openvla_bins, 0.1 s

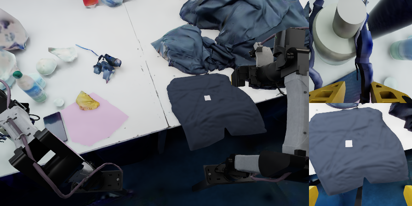R 344 -85 667, -4 4 100, 100 -4 5, 94. L -540 62 740, -50 16 85, -3 -99 16, 27. Camera 849, 0 -49 -87

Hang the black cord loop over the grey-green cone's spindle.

128 128 128 128 128 128 255 133 125 116 128 128 128 83
